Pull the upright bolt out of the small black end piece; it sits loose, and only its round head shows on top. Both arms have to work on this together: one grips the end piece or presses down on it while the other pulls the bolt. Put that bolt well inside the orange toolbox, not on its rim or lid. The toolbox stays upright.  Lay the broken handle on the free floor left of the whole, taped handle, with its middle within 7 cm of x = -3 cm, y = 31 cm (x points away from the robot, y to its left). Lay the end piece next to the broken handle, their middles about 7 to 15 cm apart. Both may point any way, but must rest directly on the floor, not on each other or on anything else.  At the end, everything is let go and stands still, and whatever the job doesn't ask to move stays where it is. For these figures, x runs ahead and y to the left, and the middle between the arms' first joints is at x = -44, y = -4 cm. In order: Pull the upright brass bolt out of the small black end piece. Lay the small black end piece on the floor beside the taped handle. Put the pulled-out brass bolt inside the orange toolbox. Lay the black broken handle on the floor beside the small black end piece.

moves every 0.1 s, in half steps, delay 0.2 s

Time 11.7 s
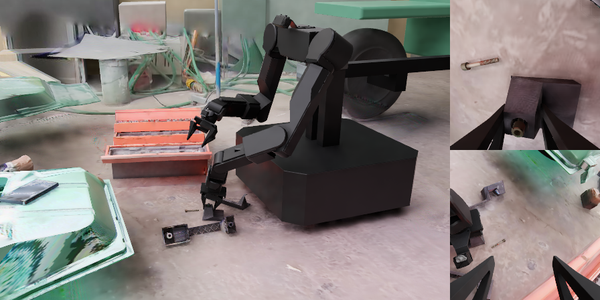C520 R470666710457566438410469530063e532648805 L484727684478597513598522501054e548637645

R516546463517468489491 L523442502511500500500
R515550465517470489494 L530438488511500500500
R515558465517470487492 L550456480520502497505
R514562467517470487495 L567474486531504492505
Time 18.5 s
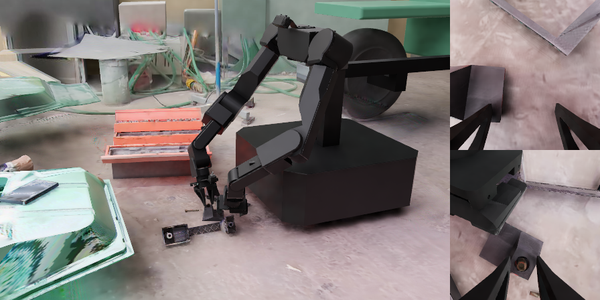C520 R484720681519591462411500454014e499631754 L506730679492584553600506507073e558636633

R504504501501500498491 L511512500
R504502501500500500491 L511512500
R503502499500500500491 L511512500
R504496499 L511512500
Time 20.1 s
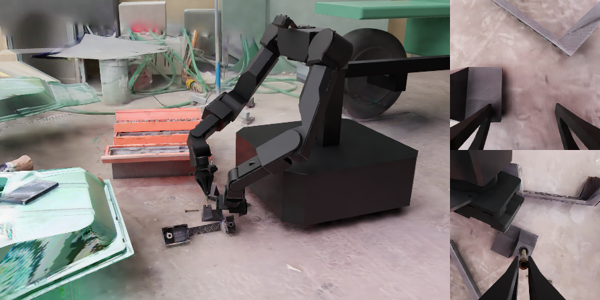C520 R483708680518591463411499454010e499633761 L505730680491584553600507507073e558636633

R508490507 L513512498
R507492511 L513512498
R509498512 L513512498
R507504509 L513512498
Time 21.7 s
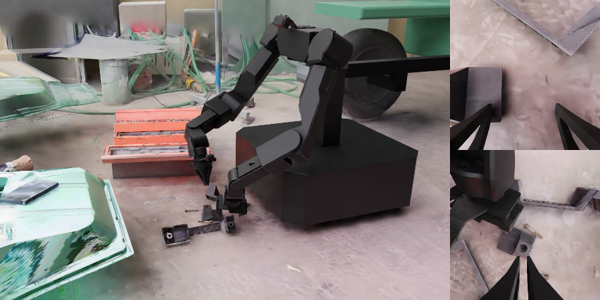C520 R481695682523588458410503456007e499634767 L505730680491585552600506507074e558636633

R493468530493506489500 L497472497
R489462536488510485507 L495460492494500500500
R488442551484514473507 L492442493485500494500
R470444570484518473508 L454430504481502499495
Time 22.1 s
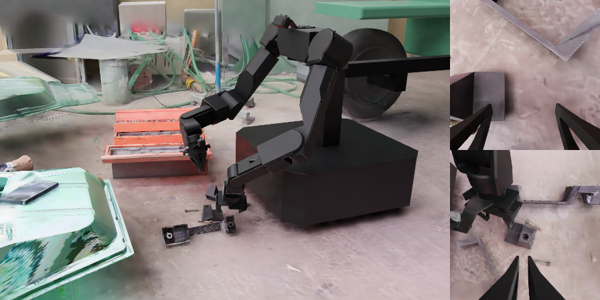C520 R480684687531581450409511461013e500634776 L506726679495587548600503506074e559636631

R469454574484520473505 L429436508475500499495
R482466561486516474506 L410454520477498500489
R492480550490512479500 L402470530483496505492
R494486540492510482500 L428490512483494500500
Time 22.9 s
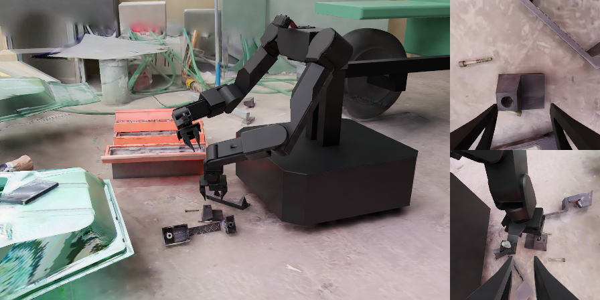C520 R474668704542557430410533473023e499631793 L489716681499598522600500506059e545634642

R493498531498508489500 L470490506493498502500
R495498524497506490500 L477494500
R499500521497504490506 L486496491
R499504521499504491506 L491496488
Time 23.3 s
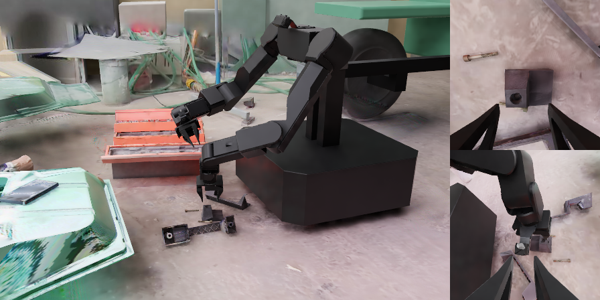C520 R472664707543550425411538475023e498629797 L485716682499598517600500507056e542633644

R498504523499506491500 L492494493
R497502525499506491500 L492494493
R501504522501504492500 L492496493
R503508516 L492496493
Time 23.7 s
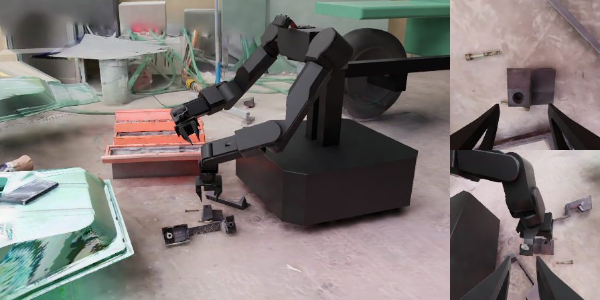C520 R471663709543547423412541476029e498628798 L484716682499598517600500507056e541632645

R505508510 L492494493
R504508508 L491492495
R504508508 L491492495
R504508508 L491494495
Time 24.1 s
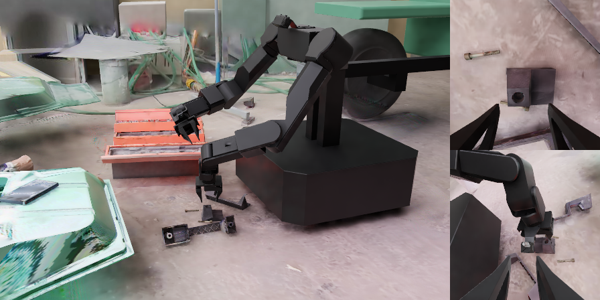C520 R471663710543546423413543477029e498628800 L485716682499599517600499507056e541632645

R504508508 L491494497
R504508508 L491492495
R504508508 L491492495
R502506507 L491494495
R499502504 L491494497
L491494495
L491492495
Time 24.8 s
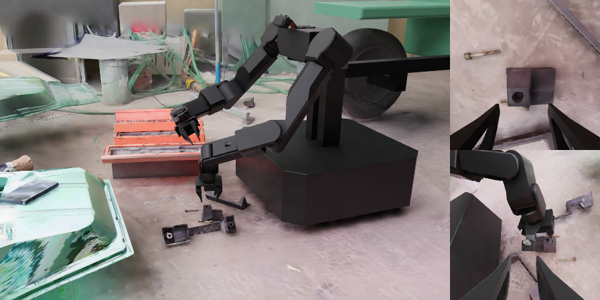C520 R471664711544546423413544477029e499628800 L485716682499599517600499507056e541632645

L491492495
L491494495
L486510497499500508500
L484526498499500515500
L495536502498500510500
L501538504498500506500
L506538507
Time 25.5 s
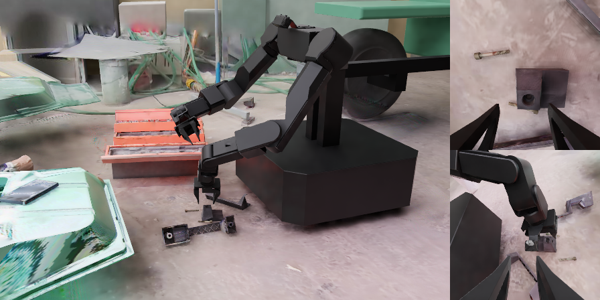C520 R471664711544546423413544477029e499628800 L481719681491598517599508508056e541632645

L511538506
L506530500
L504520495
L500510494
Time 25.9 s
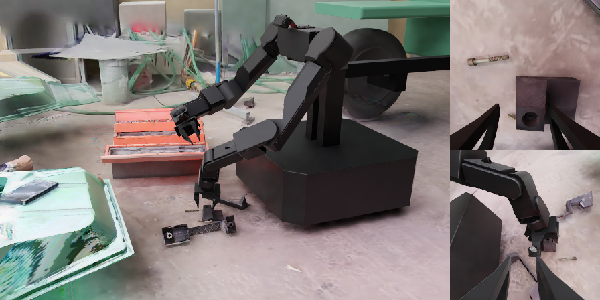C520 R471664711544546423413544477029e499628800 L481726684490598517599509508056e539632649

L496502492
L493498495499500502460
L492494497499500504460
L494494498499500502460
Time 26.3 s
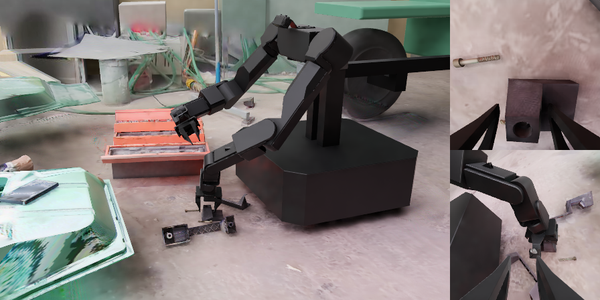C520 R471664711544546423413544477029e499628800 L482728683491598517599508508049e538632651

L494496498499500502464
L493494495501500503464
L497496497502500501464
L495484496
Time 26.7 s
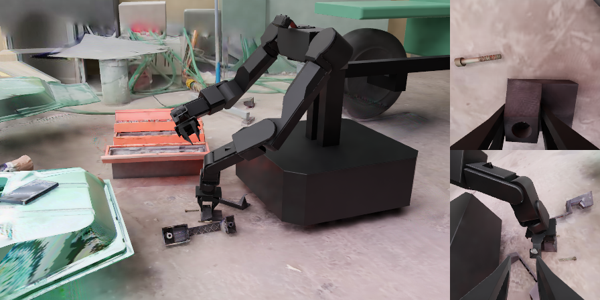C520 R471664711544546423413544477029e499628800 L482728683490598516599508508038e538632651

L495472496
L490452503
L491444497502498505490
L495444496504498506490
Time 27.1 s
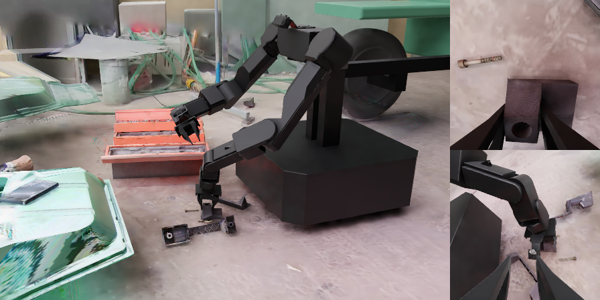C520 R471664711544546423413544477029e499628800 L482724684491599515599508507038e539633649

L497442503505498504490
L495440502505500504490
L490438503507500505490
L492442497505498504490
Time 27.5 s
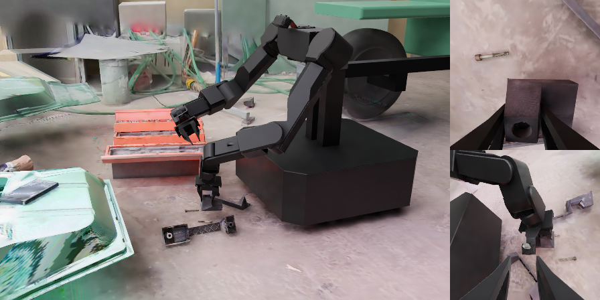C520 R471664711544546423413544477029e499628800 L482714683491599515599508507038e544634644

L495448496
L497468497
L497486497
L500494494
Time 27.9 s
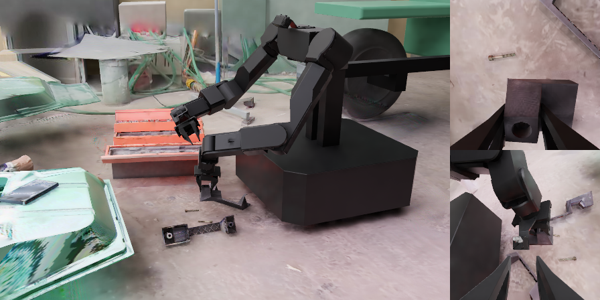C520 R471664711544546423413544477029e499628800 L481705684490598516599509507038e546635643

L501496492
L501496492
L501496492
L501496492
L501496492
L501496492
L501496492
L502496494
hold
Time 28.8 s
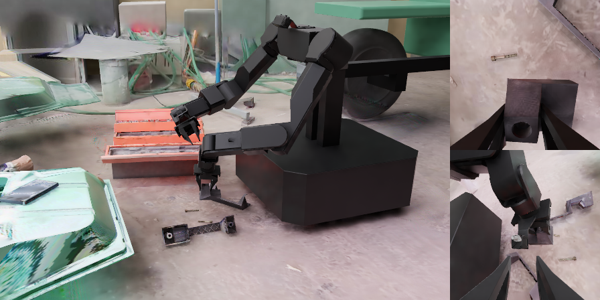C520 R471664711544546423413544477029e499628800 L481705683490598516599509508038e546635642

hold
hold
hold
hold
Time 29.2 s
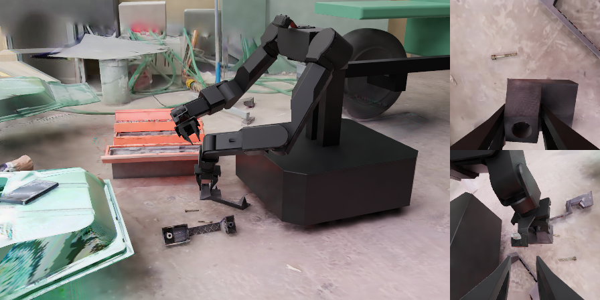C520 R471664711544546423413544477029e499628800 L481705683489598517599510508038e548635640

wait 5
L507496475500498500490
L517492453500494500490
L524492428497490501490
L528492425497490501490
L525490432499492502490
L510492461
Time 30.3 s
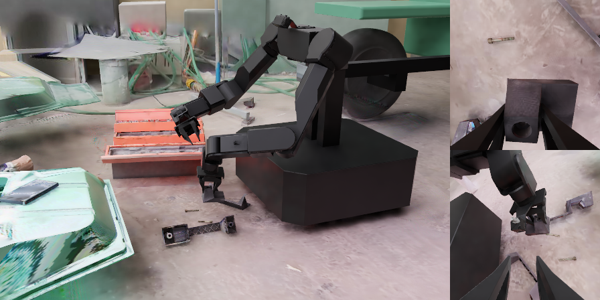C520 R471664711544546423413544477029e499628800 L486703671489598515599509513038e554635635

L510494461500494500490
L518496451500492500490
L524498434500490500490
L521502442498492499490e524484464
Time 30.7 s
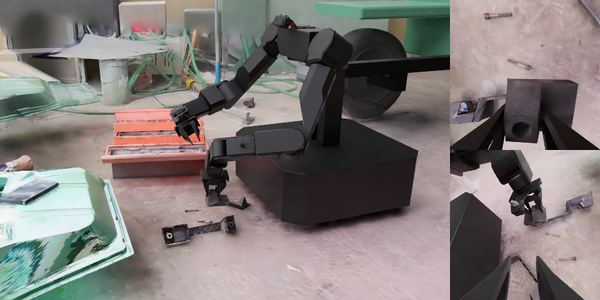C520 R471664711544546423413544477029e499628800 L488702663488598515598510517038e559634629

L517500449498492499490e521484467
L519498449499494502490
L520498439499490502490
L521504448496492499490
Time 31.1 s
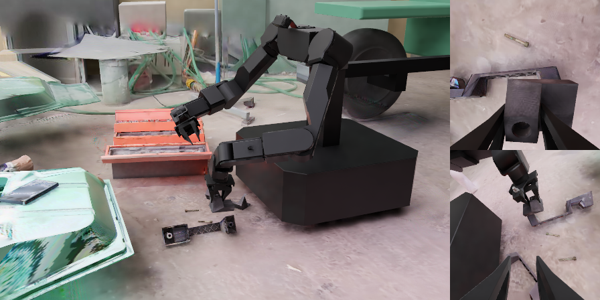C520 R471664711544546423413544477029e499628800 L493702651486598515597510524038e566632622

L520512452500492500490
L518516451502492501490
L528526429497490497490
L526524439495492496490
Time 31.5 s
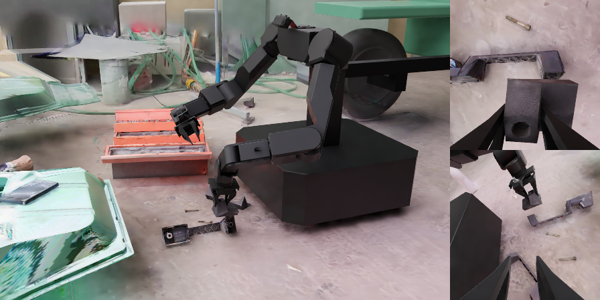C520 R471664711544546423413544477029e499628800 L496702642484597516595511529038e570629617

L524544453494494493490
L517564472
L519574471498496493490
L512550479498496495490
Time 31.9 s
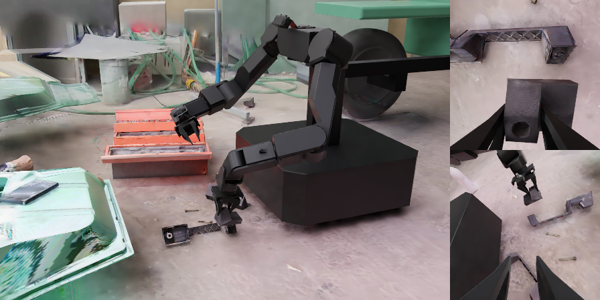C520 R471664711544546423413544477029e499628800 L499707632483598514594512533038e572627614

L500540487
L492538493
L498540495
L498532495
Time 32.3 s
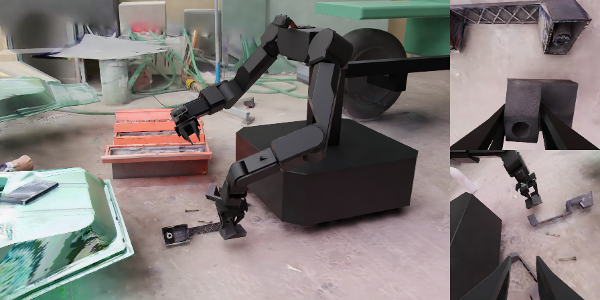C520 R471664711544546423413544477029e499628800 L502718628484598514593510535038e570627615

L496526494
L493522495
L492520499
L494518500
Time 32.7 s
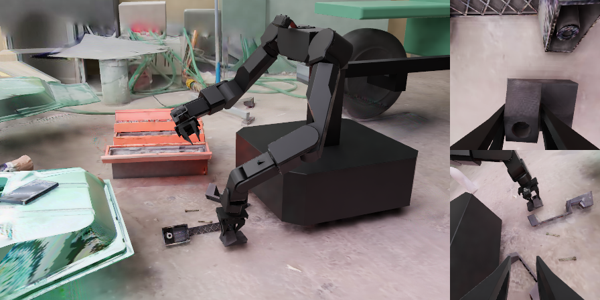C520 R471664711544546423413544477029e499628800 L503723627484598514593510536038e568628617

L492512499
L492510497
L490512498
L491512501
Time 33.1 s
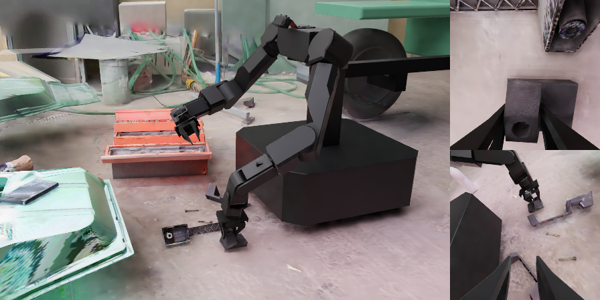C520 R471664711544546423413544477029e499628800 L503726627485598514593509536038e566629618

L493510502
L492504499498502499524
L492502499496502499524
L490500498496502499520
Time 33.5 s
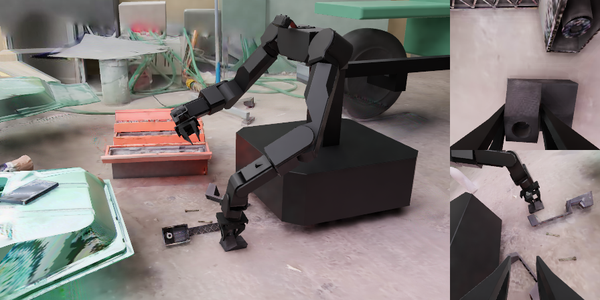C520 R471664711544546423413544477029e499628800 L503728627485598514593509536039e564629619

L491500501
L491500501
L491502501
L491500501
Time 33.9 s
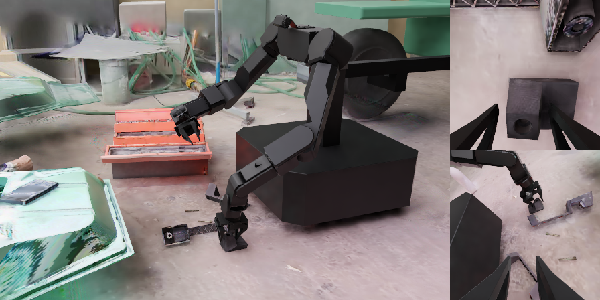C520 R471664711544546423413544477029e499628800 L503728627485598514593509536059e564629619

L491500501
L491500501
L491500501
L491500501
L491500501
L491500501
L493500502
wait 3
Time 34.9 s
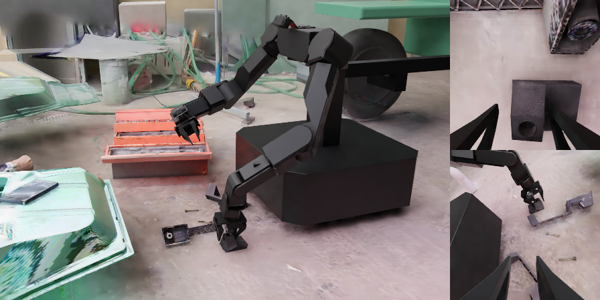C520 R471664711544546423413544477029e499628800 L502727627485598513593510535059e563629620

hold
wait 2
L499474502
L499450502
L487422517516496510500
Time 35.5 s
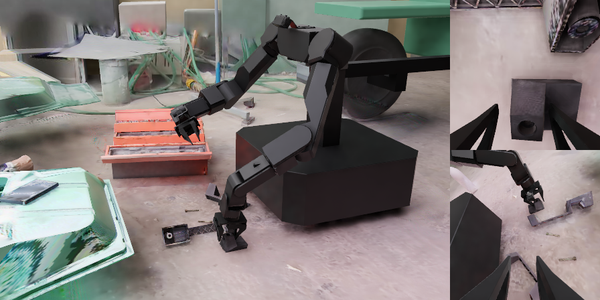C520 R471664711544546423413544477029e499628800 L503727627487598511593508535059e564628619

L495414513524492511500
L506430517529490508500
L503440527534488511500
L502444530535486509500
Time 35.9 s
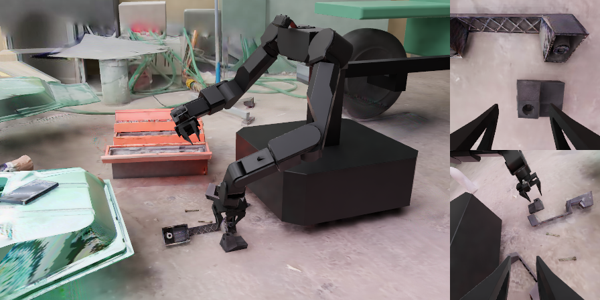C520 R471664711544546423413544477029e499628800 L501712631483595525591506540059e570627615

L505446527536486507500
L504448523534484506500
L505450521535484504500
L506460525532486495500
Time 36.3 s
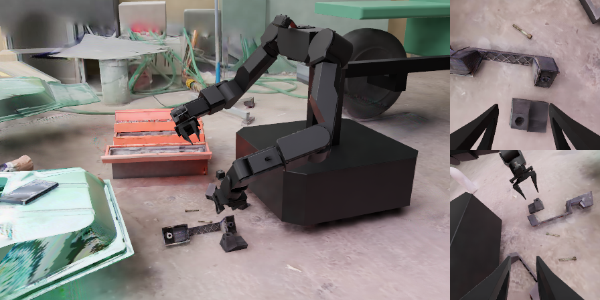C520 R471664711544546423413544477029e499628800 L500701639475585547587498550059e576627613

L503468522529486485500
L497486520524486475500
L493504525521490467500
L486510520515494465500
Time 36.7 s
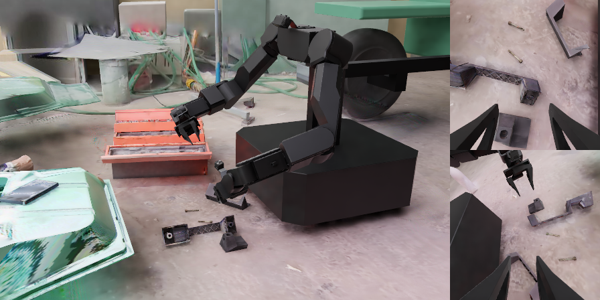C520 R471664711544546423413544477029e499628800 L501694644477576561582481554059e577628614

L489518513509496463500
L493530512504494461500e427478514
L494536517500492460500e428482523
L494542521488490462500
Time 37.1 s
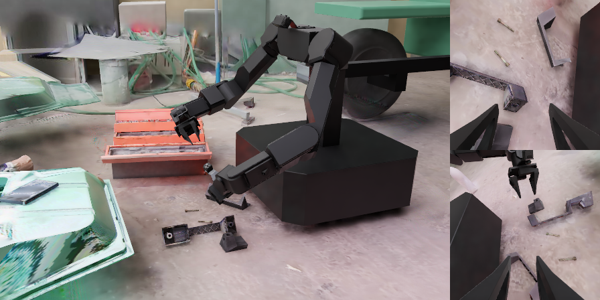C520 R471664711544546423413544477029e499628800 L498696649495573569570453555059e564627618

L484544532484484469500
L482540544481484482491
L481540546476480489491
L488534551475484499490
